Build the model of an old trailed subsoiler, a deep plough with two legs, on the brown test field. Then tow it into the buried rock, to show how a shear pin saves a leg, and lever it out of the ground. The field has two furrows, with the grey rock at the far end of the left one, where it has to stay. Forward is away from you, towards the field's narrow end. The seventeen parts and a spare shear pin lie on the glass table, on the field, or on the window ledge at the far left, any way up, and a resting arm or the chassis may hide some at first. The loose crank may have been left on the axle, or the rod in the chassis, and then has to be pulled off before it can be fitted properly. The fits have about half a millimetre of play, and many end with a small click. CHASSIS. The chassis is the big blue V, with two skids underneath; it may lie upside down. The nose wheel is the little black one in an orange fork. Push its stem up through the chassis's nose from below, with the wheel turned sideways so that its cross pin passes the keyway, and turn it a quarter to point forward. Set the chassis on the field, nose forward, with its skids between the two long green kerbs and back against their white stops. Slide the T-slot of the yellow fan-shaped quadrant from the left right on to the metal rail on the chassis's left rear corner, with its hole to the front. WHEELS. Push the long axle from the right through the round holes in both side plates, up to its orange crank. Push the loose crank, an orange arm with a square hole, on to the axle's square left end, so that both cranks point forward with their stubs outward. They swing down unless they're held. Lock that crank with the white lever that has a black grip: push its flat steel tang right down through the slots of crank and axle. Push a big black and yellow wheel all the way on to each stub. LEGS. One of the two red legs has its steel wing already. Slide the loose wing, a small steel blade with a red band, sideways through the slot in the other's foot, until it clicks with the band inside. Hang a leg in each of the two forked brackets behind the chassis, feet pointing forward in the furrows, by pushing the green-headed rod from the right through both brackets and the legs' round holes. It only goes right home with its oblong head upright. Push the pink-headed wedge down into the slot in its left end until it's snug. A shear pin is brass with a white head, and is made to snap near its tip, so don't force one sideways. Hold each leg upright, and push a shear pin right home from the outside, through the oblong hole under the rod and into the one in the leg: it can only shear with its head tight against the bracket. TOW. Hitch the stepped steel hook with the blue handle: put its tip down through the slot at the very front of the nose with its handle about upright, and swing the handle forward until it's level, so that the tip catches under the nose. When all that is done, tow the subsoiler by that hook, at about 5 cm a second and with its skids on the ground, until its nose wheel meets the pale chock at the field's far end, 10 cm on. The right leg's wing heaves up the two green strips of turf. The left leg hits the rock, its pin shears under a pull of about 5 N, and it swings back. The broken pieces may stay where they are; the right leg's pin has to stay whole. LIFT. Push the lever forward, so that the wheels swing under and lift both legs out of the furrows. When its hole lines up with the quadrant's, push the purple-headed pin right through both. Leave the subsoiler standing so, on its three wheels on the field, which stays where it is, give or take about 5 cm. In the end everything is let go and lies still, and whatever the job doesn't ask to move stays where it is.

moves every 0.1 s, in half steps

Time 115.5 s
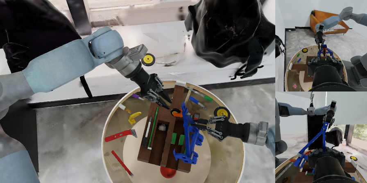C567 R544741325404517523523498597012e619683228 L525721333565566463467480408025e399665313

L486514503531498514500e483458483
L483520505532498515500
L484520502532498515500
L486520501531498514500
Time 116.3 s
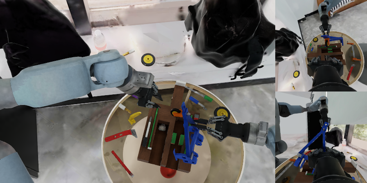C567 R544741325404517523523498597012e619683228 L518729338549587503473519406025e395651307

L486520501532498515500
L487522499529498514500
L487522499530500516500e535412480
R499506503492510490490 L481520501533500517500e548398475
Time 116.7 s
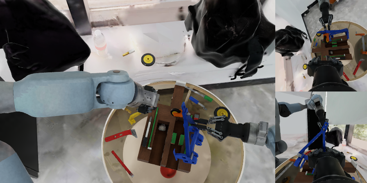C567 R544742325405519525525499597012e619682227 L515733340540588525473538411025e400639305

R498512507483520483490 L478520504533498517500
R491504504481522484490 L477524502530498516500
R486506501481520484490 L479524502531498518500e583416476
R485508500481520484490 L487516499533540530500e587408459
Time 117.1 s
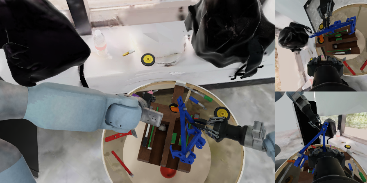C567 R545745327414536536542509590012e622675220 L512737341531584544463554424025e413622299

R487508501483520483490 L494506496535582544500
R487506499483520483490 L488500503534586549500
R487506501481520484490 L492500501532586550500
R486506503481520484490 L492502501532588550500
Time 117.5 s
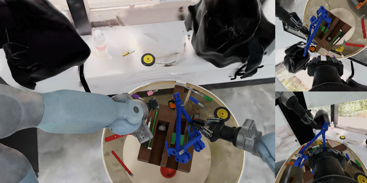C567 R544749328427553543558515580012e622669216 L512737340532584545412544481025e428608289

R486508503481522484490 L493500505534588549500
R487506501483522483490 L493500505534586549500
R487508501483520483490 L494500502532588548500e522488485
R486508503481518484490 L483516507509560535500e485512517
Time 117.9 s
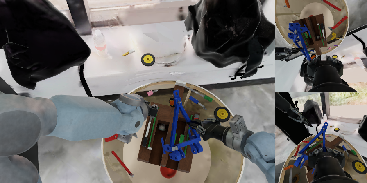C567 R544752328443568546573518565012e621664218 L511738340531585543412508547025e437603284

R487506505480520482490 L478530511488528520500
R488504507482520481490 L477536518483520517500
R488506507483520483490e473450551 L474536521484520519500
R490508506483520483490e465438559 L474538521486520518500e492536546
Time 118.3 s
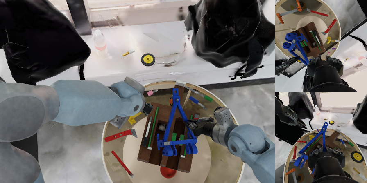C567 R542754329459581542585517549012e617657227 L505746342524593528421502562025e436608290

R497510508483520479490 L476542520484522519500e493542552
R497510508481520479490 L478554515481522518500
R492510507482520481490e441438570 L479560519483520517500
R497504514485520484490e433430565 L480568514487516516500
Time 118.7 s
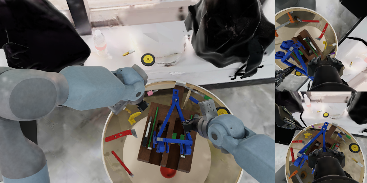C567 R540757329477591534594512533012e608647240 L500757344514598513432500573025e438616300

R505504513487516484490 L484570513490514513500
R509504512490514485490 L486564508491512510500
R504502509494508491490e455460528 L491538506494506507500
R503500507497506493490e453456523 L495530504496506506500
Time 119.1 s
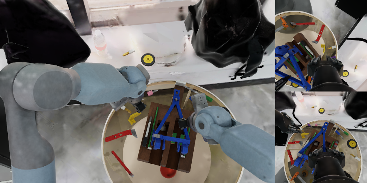C567 R540759330487595529597507523012e598639248 L497767346509599507438500578025e443624307

R507500508496508491490 L496532506496506506500
R504500509495506493490 L494534502496506506500
R503500507496504495490 L497526503497506503500
R506500509498504494490e466474513 L498520501497504503500
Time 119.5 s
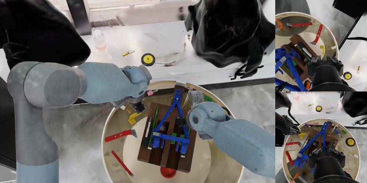C567 R541759330491596525598504519012e592635252 L496773346506600504441500581025e445628309

R504500505499504496490e466474513 L496518501e525508503
R505498507500504496490 L498514501497502503500e524504501
R505500507 L496514501
R502500506499502496490 L497514503499502503500
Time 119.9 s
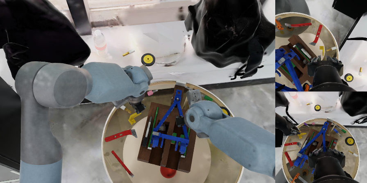C567 R541760330494597524599502517012e588632254 L495776347504600502442501581025e448630310

R502498506 L496514501499504503500
R503498507499502498490 L498510501
R504498505 L500506500
R504498505
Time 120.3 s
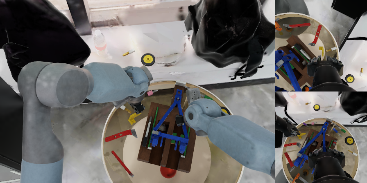C567 R541760331495597523599502515012e587632254 L495777347503600502443500582025e449631311

R503500503
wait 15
R500506500
R500514500
R499522498
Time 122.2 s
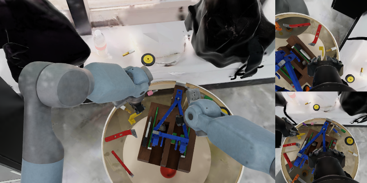C567 R541761331495597524599501515012e587633255 L495778347503600502443500582025e449631311

R499524498
R502526499499500498490
R500526500
R499524498
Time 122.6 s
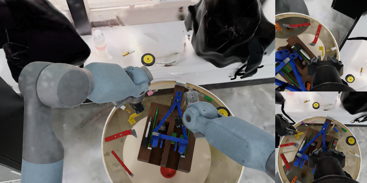C567 R541766331496597524599500515012e587636258 L495778347503600502443500582025e449631311

R501522497e511524506
R500516500e512522504
R496510495
R494504491
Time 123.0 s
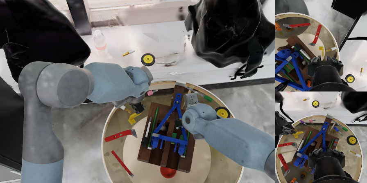C567 R541770330496597524599500515012e588639258 L495778347503600502443500582025e449631311

R496504489
R496504491
R497502488
R497502486
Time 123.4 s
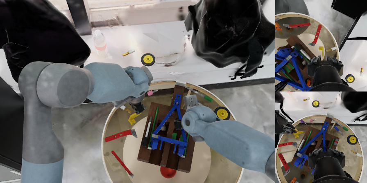C567 R541770329496597524599500515012e588639258 L495778347503600502443500582025e449631311

R497502488
R499500492
R500500494
R500502494e508508499
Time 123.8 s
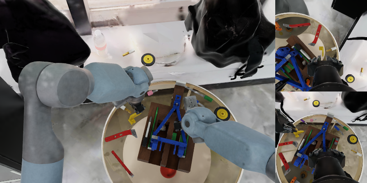C567 R541770329496597524599500515012e589639258 L495778347503600502443500582025e449631311

R500502496e508508499
R496502495
R498502494
R498500494
R499500496
R499502496
R498502494
R498502494
R499502496
R499500496
R498500494
R498502494
R499502496
R499502496
R498502494
R498500494
R499500496
R499502496
R498502494
R498502494
R499502496
R499502496
R499502498498500501514
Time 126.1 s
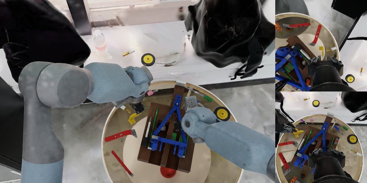C567 R541770329496597524599500515012e589640258 L495778347503600502443500582025e449631311

R498502501498500501514
R497502499498500501512
R496504495
R497504493
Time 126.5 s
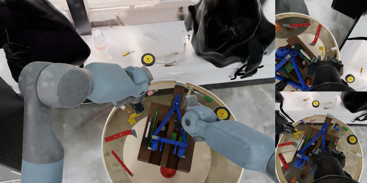C567 R541770329496597524599500515025e589640258 L495778347503600502443500582025e449631311

R497502493
R497502493
R498504494
R497504493
R497502493
R498502494
R498504494
R497504493
R497502493
R498502494
R498504494
R498504494
R497502493
R497502493
R498502494
R498504494
R498504494
R498502494
R497502493
R497502493
R498504494
R498504494
R498502494 L500506500
R497502493 L500512500
R498502494 L500514500
R498502494 L501514502498498501500
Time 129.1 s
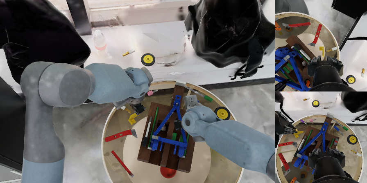C567 R541770329496597524599500515025e589640258 L495780347503600502443501582025e450632312

R499502496 L501514502
R499502496 L501516502
R499502496 L502516499
R499502496 L500516500
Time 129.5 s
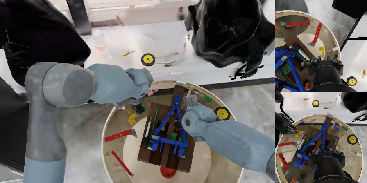C567 R541770329496597524599500515025e589640258 L495783347503600501442501582025e451635313

R499502496 L501514502
R499502496 L501510502
L501510502
L500512500
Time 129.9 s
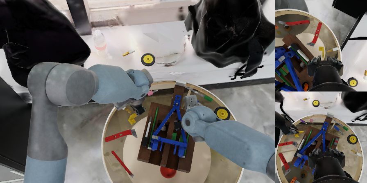C567 R541770329496597524599500515025e589640258 L495785347503600501442501582025e452636314

L500516500
L500516500
L500516500
L499514503
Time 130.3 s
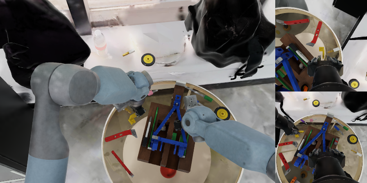C567 R541770329496597523599500515025e589640258 L495788347503600501442501582025e452639315

L499514503
L501516502500498500500
L500516500
L500510500
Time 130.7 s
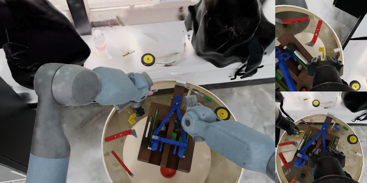C567 R541770329496597523599500515025e589640258 L495791347503600501442501581025e453641316

hold
hold
hold
hold
L500500500500500500475
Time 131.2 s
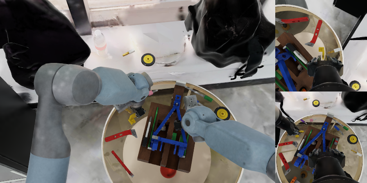C567 R541770329496597523599500515025e589640258 L495791347503600501442501581020e453641316

L500500500500500500475
L500500500500500500485
L500500500500500500494
L500500500500500500494
L500500500500500500494
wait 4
R509464490501504497500 L500462496502494499494
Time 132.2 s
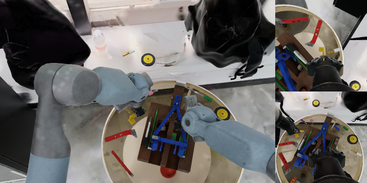C567 R541769328496597523599500514025e589639257 L495790347503600501441501581007e453640315

R517426478502510495500 L503422490502490499494
R535432480508520488500 L507426480507482495494
R547464477511526483500 L510452470510472494494
R552486469508528482500e517498483 L503468454507470495494e466466483
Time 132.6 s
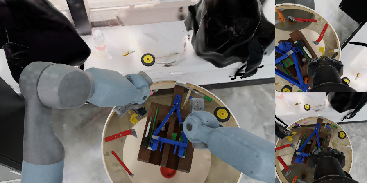C567 R549759323510596528600491497025e590631251 L497778344505600508428498569007e450629310

R551488471510530481500e526516485 L505466457507472495494e458472486
R543492468510532487500 L509466458508470493494
R540494465508530488500 L509466458508470493494
R546492463508532488500e534536489 L507466457508472493494e468478485
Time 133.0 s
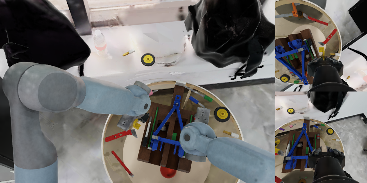C567 R560756317527591530594481472025e594634249 L498771337507598516414498550007e444623306

R544494459507534491500e548552486 L507468458509472494494e466484490
R532502451507536497500 L509468456506470493494
R530500450507534497500 L511466457508472493494
R530504445506534500500e534538482 L528470461509476494494
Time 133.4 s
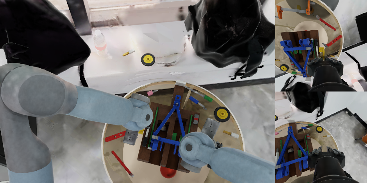C567 R568756307538589526583480447025e602641245 L501765330507597524404500529007e441620304

R526508445507534502500e535540480 L548478458505482496494e513506506
R519514443507534506500 L537488473503492497494e499516513
R513516441506534509500 L514498486
R508520439505534513500 L500500496
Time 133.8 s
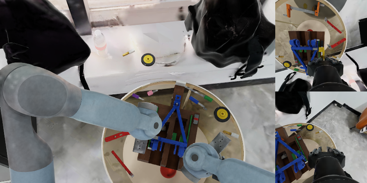C567 R572759295540589520567487427025e609649239 L506763326507596527403501523007e441621304

R500526440505532517500e546552452
R492534441502528523500e550562440 Le487512510
R483540445504524526500 Le484516513
R468542450503516531500
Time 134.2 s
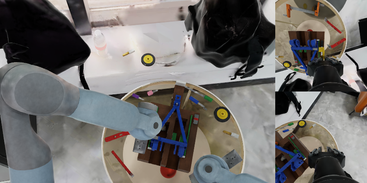C567 R570766284528595516552499415025e618660227 L506763326507596526403501523007e440623306

R458542452500510534500e540580416
R472526472500506522500e525562443
R468524478499498520500
R450528477500490528500
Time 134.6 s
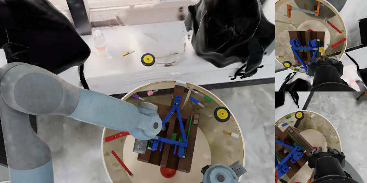C567 R562772278509598516551509414025e623671215 L506763326507596526403501523007e439623306

R465524477497494520500 Le490510508
R462518479496486517500 Le488512509
R446518478497476520500e504534473
R448518471494470517500
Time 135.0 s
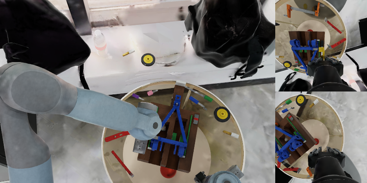C567 R553777272493599513560514422025e624678208 L506763326507596526403501523007e438624307

R452514471493466509500
R462508474494466502500
R469508471495466498500
R482504481497478497500
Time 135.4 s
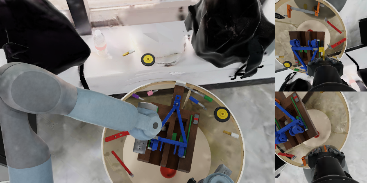C567 R545778267489599506577513437025e623679212 L506763326507596526403501523007e438624307

R487502484496482495500
R491502482494478491500
R489502483496478491500
R494502491500488494500 Le494508507
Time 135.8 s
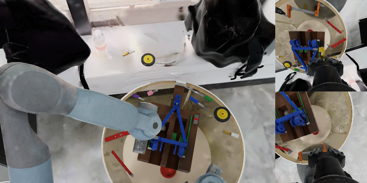C567 R543779263493600502585507448025e622679218 L506762326507596526403501523007e438625307

R497500493499490496500 Le492508507
R499500492498488494500
R496500491498488494500
R496502489498488494500
